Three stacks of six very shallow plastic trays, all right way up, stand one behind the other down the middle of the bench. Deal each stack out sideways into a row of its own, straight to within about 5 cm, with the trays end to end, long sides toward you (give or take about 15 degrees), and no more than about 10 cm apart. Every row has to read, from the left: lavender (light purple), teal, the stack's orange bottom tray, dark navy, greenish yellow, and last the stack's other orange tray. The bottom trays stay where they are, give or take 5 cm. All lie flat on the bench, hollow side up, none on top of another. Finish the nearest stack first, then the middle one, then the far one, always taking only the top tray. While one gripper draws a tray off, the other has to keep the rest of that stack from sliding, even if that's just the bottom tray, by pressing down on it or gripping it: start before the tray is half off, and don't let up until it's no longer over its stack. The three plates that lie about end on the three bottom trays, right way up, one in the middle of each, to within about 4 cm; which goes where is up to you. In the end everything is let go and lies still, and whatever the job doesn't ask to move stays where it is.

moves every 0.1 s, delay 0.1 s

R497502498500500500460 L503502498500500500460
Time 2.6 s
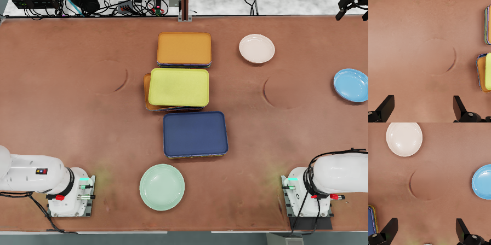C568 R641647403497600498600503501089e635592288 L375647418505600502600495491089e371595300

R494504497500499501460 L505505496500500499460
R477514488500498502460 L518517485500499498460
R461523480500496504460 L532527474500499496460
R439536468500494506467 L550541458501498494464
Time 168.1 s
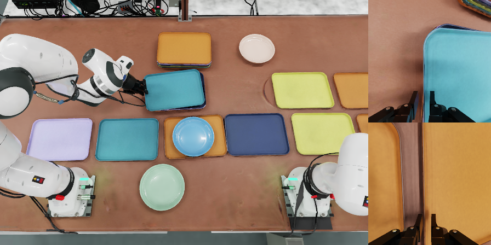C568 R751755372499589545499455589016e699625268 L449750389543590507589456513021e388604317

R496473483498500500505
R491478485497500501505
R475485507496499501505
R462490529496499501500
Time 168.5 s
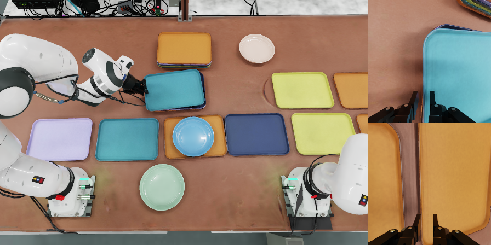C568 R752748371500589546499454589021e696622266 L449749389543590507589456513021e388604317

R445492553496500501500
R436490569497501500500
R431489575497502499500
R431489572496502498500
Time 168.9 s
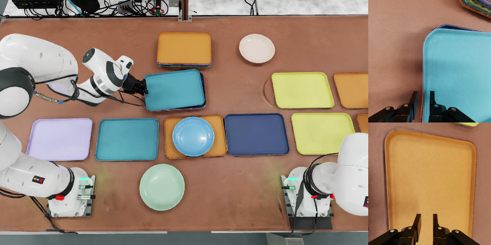C568 R735745388496588546497453588021e694619276 L449749389543590507589456513021e388604317

R433489565496503498500
R436488561497503497500
R438488556498503497500
R439489554498503497500
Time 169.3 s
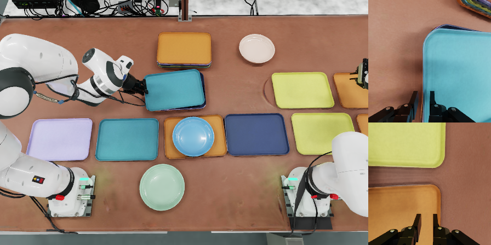C568 R707742413496589545497455589021e685613298 L449749389543590507589456513021e388604317

R438489551498503498500
R438489550499503498500
R437490546499503498500
R436491543499503498500
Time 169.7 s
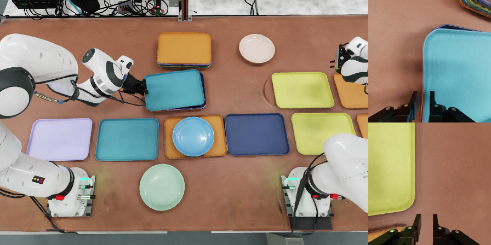C568 R687740427497590544497456590021e674611311 L449749389543590507589456513021e388604317

R434492538499503499500
R433492534499503499500
R433493529498505500500
R434495524497507500500
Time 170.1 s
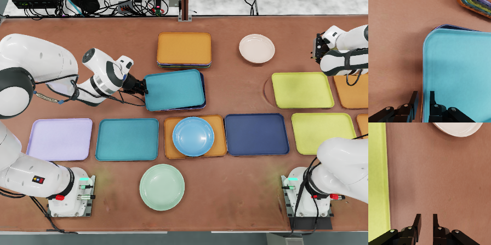C568 R660737440496589544499455590021e660609321 L449749389543590507589456513021e388604317

R433496519493513503500
R433497514489517505500
R432497509486522507500
R432497507485525508500
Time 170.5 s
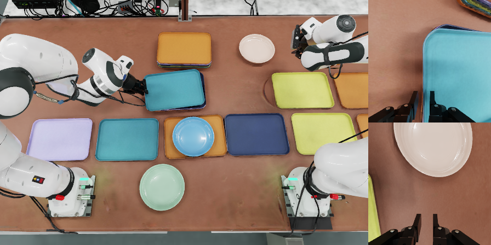C568 R636735445496592539514462592021e648609326 L449749389543590507589456513021e388604317

R431499502485527509500
R430500498485528510500
R429502493485528510500
R428504490484528510500
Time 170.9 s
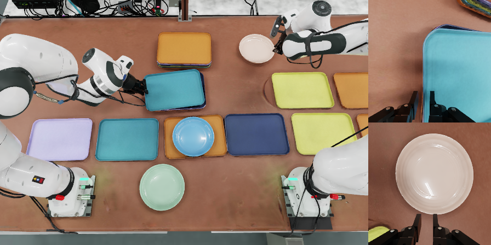C568 R611733443493596527542478588021e639609328 L449749389543590507589456513021e388604317

R426506486484528511500
R424508484484528511500
R422510480484528512500
R420511476484528512500
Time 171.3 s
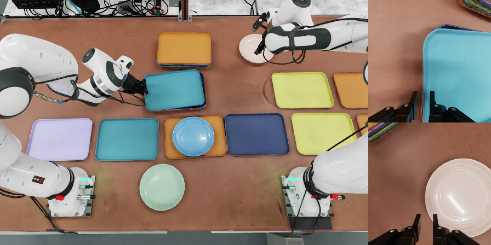C568 R586731436486598516567497575021e632609329 L449749389543590507589456513021e388604317

R419512471484528512500
R418512467483528511500
R417511461483527511500
R416510457483527511500
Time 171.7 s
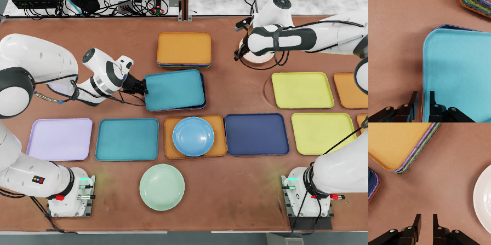C568 R559731425476597508583517552021e625610329 L449749389543590507589456513021e388604317

R415510451483527511500
R416511446484528511500
R419513443485527511500e474503497
R422514442486526511500
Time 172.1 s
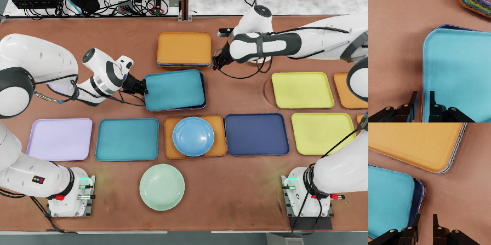C568 R531730408464593500590535525021e619610328 L449749389543590507589456513021e388604317

R440513452489521508500
R456511463492517505500
R478509481495511502500
R493508493497507501500
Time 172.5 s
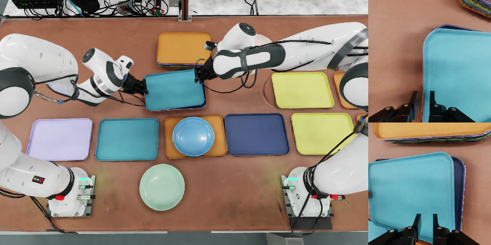C568 R513732394456590499590544506021e613610326 L449749389543590507589456513021e388604317

R501507501498504500500
R503507503498503499500
R503507503498503499500
R503507503498503499500
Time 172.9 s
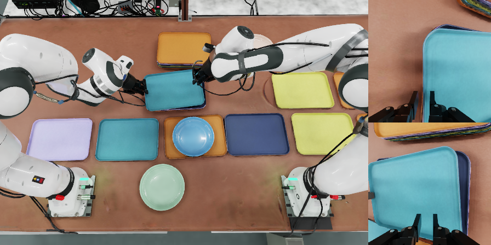C568 R512732393456590499590544503021e612610326 L449749389543590507589456513021e388604317

R503507502
R502506502
R501505501
R500504501
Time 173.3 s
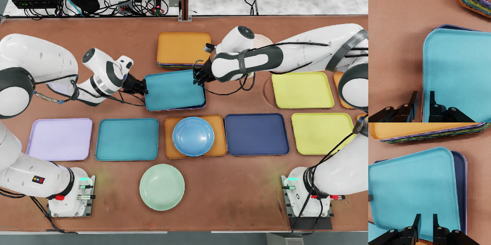C568 R513733394456590499590544500021e612610326 L449749389543590507589456513021e388604317

R499502501
hold
R499499502
R499499502
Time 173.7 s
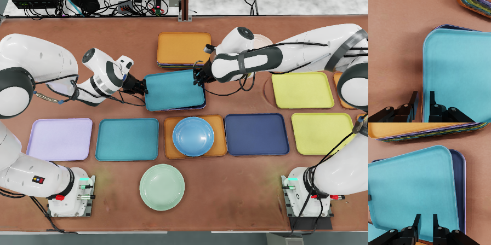C568 R513734394457590499590543500021e612611326 L449749389543590507589456513021e388604317

R498499502
R498499502
R498499502
hold
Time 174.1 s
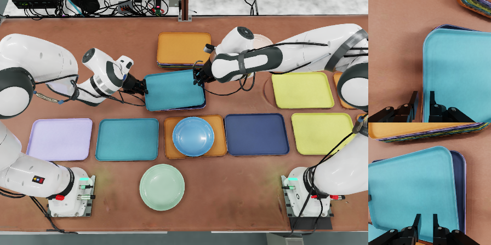C568 R513734394457590499590543501021e612611326 L449749389543590507589456513021e388604317

hold
hold
hold
hold
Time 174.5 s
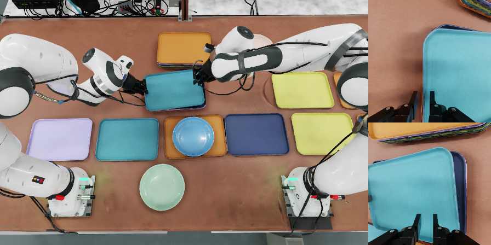C568 R513734394456590499590544501021e612611327 L449749389543590507589456513021e388604317

hold
L500500500500500500478
L500500500500500500478
L500500500500500500479
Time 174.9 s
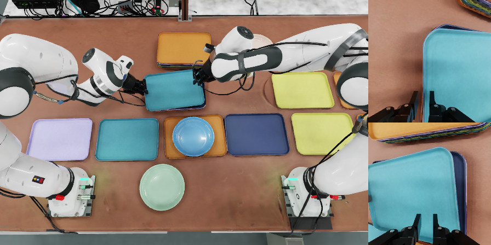C568 R513734394456590499590544501021e612611327 L449749389543590507589456513005e388604317

L500500500500500500494
L500500500500500500495
L500500500500500500495
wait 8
L500497500
L500494500
L500485500
L500476500
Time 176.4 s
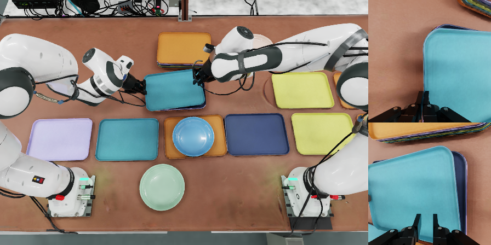C568 R513734394456590499590544501021e612611327 L449749389543590506589457513004e388604317

L500473500
L500471499
L493475500501501499495
L486481500501503500495
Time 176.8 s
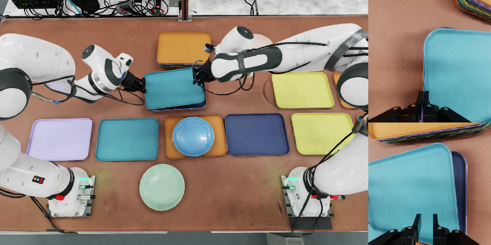C568 R513734394456590499590544501021e612611327 L449746390543590506589457513004e387603316

L470485502501506500495
L457487504501508500495
R501503500 L451488505501509499495
R501506500 L451487505502510499495
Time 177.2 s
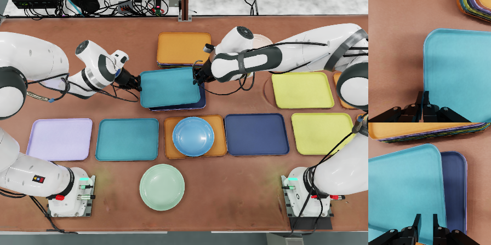C568 R513734394456590499590544501021e612611327 L441745392542591503590458510004e384602315

R501517500 L465487502502508499495
R501528500 L479486499502507499495
R500540501 L493486497503505499495
R500547504 L500486496503504499495
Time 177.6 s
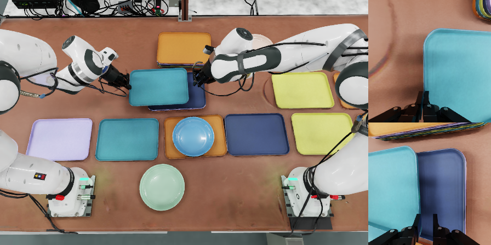C568 R513738393457590497590543500021e612613329 L429745395542591500590458506004e381602315

R499544506 L502486496503503499495
R498538506503499501500 L502486496503503499495
R497526507503499501500 L502487496503503499495
R496516507504499501500 L502487496503503499495
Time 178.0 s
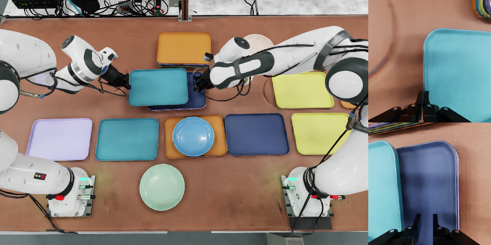C568 R514749393457590497590543499021e611618334 L429745395542591500590458505004e380602315

R497509507504499501500 L502488495502502499495
R497506507504499501500 L502491495
R498506506504499500500 L501495496
R498507506503499500500 L501499498
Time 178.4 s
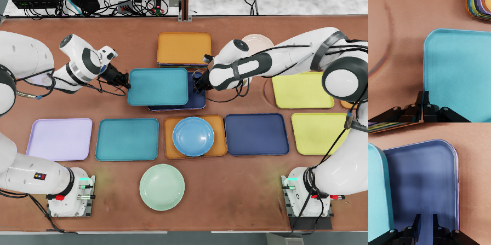C568 R513751393457590497590543499021e610619335 L429741394543590501590457502004e380600312

R498507506503499500500
R498508506503499501500 L501503501
R499508506503499501500 L502502502
R499509506503499501500 L502502503
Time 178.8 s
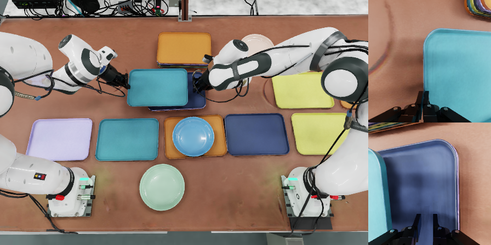C568 R513751393457590497590543499021e610620335 L429741393543590501590457501004e380600311

R499509506503499501500 L502502503
R499508506504499501500 L502502503
R499508507504499501500 L502502503
R499507506503499500500 L501502503
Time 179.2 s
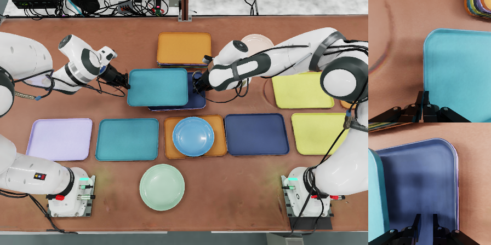C568 R513752393457590497590543499021e610620336 L429741393543590501590457502004e380600311

R499507506503499500500 L501502502
R499506506503499500500 L501502502
R499506505503499500500 L501502502
R499506505503499500500 L501502502
R499506505503499500500 L501502502
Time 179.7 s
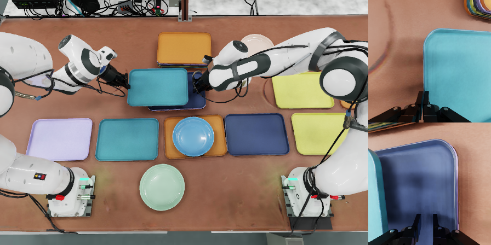C568 R513753393457590497590543500021e609621336 L429741393543590501590457502004e380600311

R499505505 L501502503
R499505503 L501501503
R500505502 L501500502
R501505501
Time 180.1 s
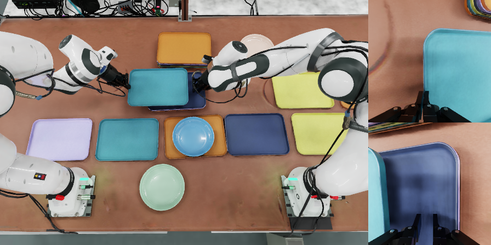C568 R513753394457590499590543501021e609621336 L430742393543590501590457502004e380600312

R501505501
R501505501
R501505501
R501505501 L496500500
R501505500 L492500500
R501505500 L473500500
R501505500 L454500500
R501505500 L427500498
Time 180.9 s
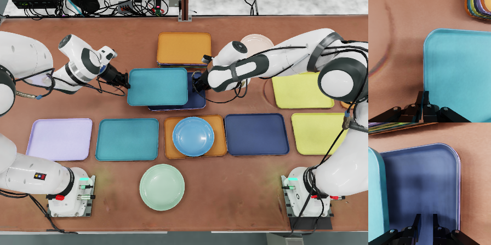C568 R513753394457590499590543502021e609621336 L428742395543590501590457502004e379600312

R501505500 L409498494
R501505500 L399496490
R501505500 L397492487
R501505500 L400491485
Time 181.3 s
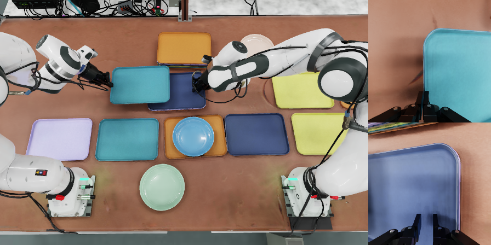C568 R513753394457590499590543502021e609621336 L398744398544590503590456503004e372600313

R501505500 L405492483498502501495
R501505500 L424500484498503501495
R501505500 L441509487498503501495
R501505500 L466519489498503501495
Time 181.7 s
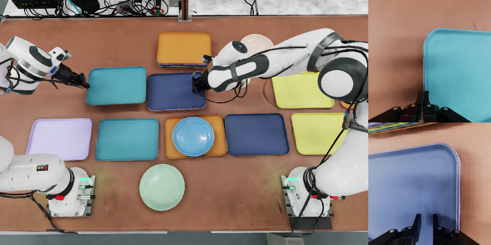C568 R513753394457590499590543502021e609621336 L374745396544590504590456503004e366600313

R501505500 L482528491497503501495
R501503500 L492527493497503501495
R501502500 L495523497498502501495
R501491500 L496517499
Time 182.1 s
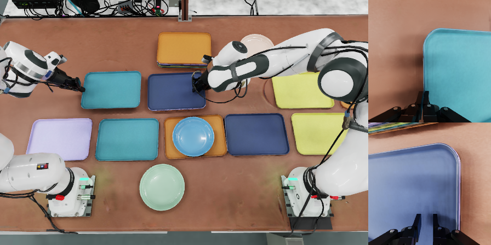C568 R513753394457590499590543502021e609621336 L368751393544590501590456502004e364602317

R501480500 L497512500
R501469500 L498509500
R502459499 L498509500
R506462495 L498507499
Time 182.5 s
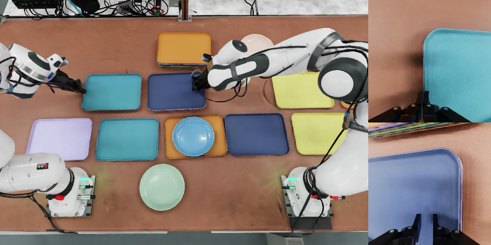C568 R512751396456590500590544502021e609620336 L368754394543590501590457501004e364604320

R510468492 L498506499
R526481493497499499500 L498504499499500500514
R542492494497498499500 L498502499500499500512
R552499494497497500500 L498501499500499500512
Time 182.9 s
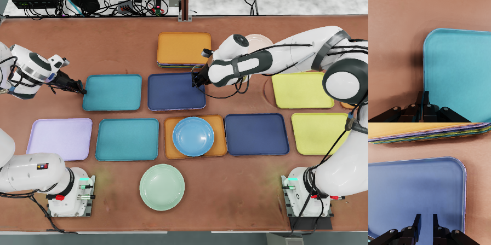C568 R514746398456590501590544504021e611618334 L368756394543590501590457501014e363605321

R554500493497497500500 L498502498
R538499489497498500500 L498502497
R521497486497499500500 L498502497
R504499483 L496498497
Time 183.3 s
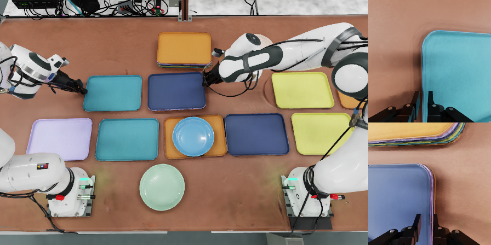C568 R526750401457590499590543506021e616618336 L368756394544590501590456502016e363605321

R495503482 L495494497
R493506485 L491483497
R493509487 L487472497
R495507492 L492469497499501500505
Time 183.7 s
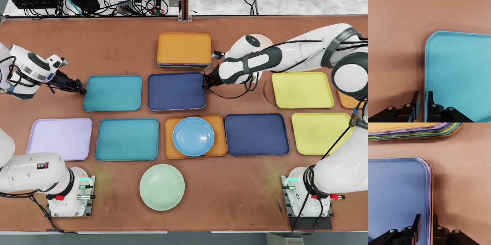C568 R525752398457590497590543507021e616618336 L367755395544590502590456503016e363605321

R497503495 L498468495499502500505
R499499498 L521473493498502501505
R499496499 L542478491497501501500
R499494499 L569481489497501502500
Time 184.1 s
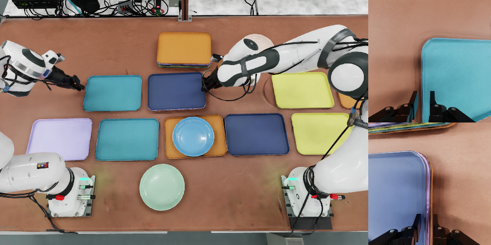C568 R524755397457590497590543506021e616620337 L367749397545589504589455501021e364603317

R499494499 L587482488497501502500
R499494499 L596482490
R499494499 L598481491
R499494498 L596481492
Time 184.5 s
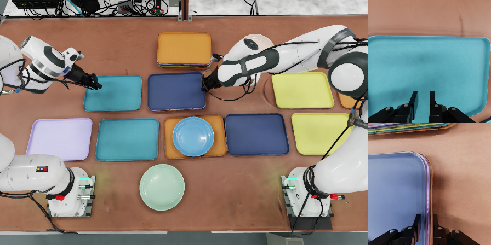C568 R524754397457590497590543506021e616620337 L393746396545589500589455500021e370601315

R500495498 L593482492500497501500
R500495498 L591482494500497501500
R501496498 L591482496
R501496498 L593481500
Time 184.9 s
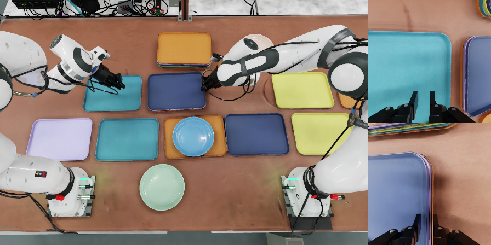C568 R524754397456590497590544505021e615620337 L427743394544590500590456500021e379601313

R502497498 L594483502
R502498497 L586488504
R503500497 L578494506
R503501496 L554500507
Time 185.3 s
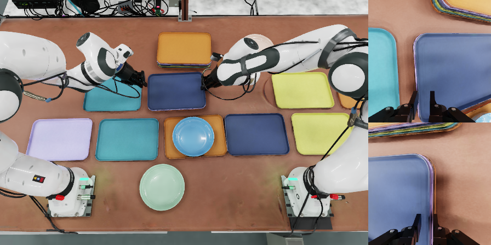C568 R523753397456590498590544505021e615619337 L455737393546589501589454501021e386602313

R503501496 L534503508
R503501497 L515504508
R502500498 L504503507500499503500
R502500499 L500501505500499503500
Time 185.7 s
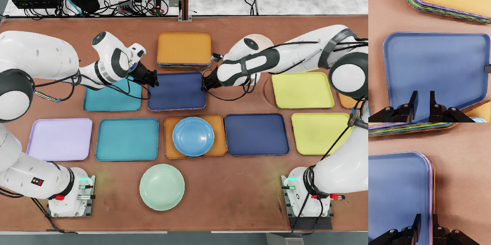C568 R524753396456590497590544505021e615619337 L464737394546589501589454501021e389604316

L499500503500500503500
L499500503500500503500
L499500503500500503500
L500500503
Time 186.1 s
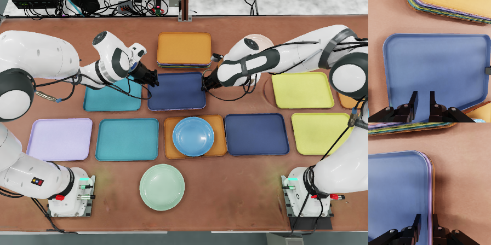C568 R524753396456590497590544505021e615619336 L464737394545589501589455501021e389604316

hold
hold
hold
hold
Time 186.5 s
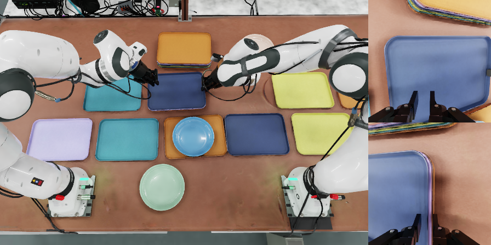C568 R524753396456590497590544505021e615619336 L464737395544590501590456502021e389604316

hold
hold
hold
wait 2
R500500500500500500478
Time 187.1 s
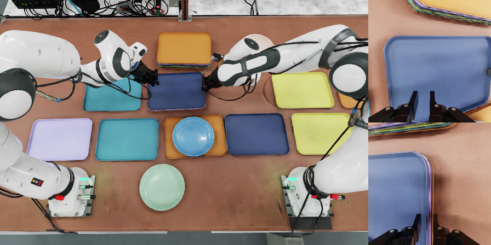C568 R524753396456590497590544505021e616619336 L464737395543590501590457502021e390604316

R501500500500500500478
R501500500500500500479
R502500500500500500495
hold
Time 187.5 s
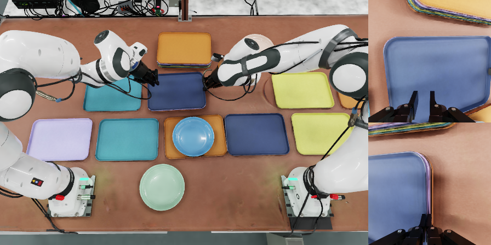C568 R525753397456590497590544505004e616619336 L464737395543590501590457502021e390604316

hold
R501497500
R501494500
R501485500
R501476500
R501474499
R500475499
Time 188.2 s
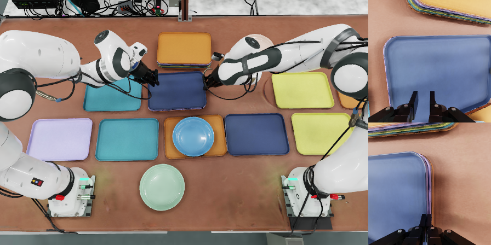C568 R525750397457590497590544506004e616617335 L464737395544590501590456502021e390604316

R509482497
R517489497
R534494496499503500496
R548496496500504500496
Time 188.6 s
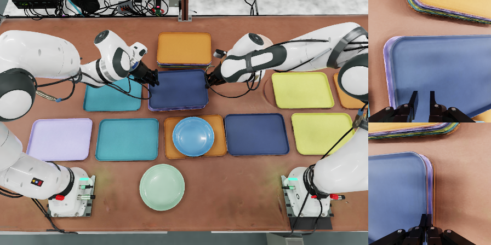C568 R528747397457590497590543505004e618614332 L464737395544590501590456502021e390604316

R553495496500504500496 L499503499
R553494497501504500496 L499506499
R538492498502503500496 L500518499
R522492499 L500529499
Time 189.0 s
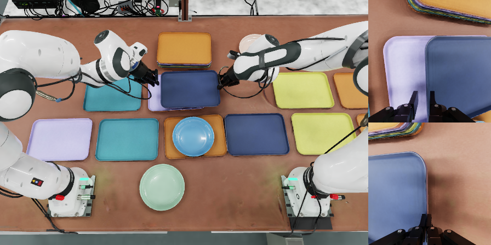C568 R546747395457590497590543501004e626610330 L464738395543590501590457502021e390605317

R507492500 L500539500
R497493501 L502545503
R494493502 L504540504
R494493504 L507532505502500498500
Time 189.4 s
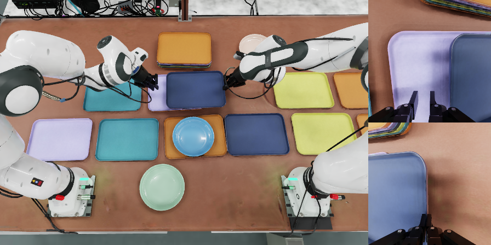C568 R549747394457590497590543501004e628608328 L462748393541591499591459502021e392608321

R495493505 L507520506502499497500
R496493505 L507511506502499497500
R496494505 L506506506503499497500
R498496503 L505504505503499497500
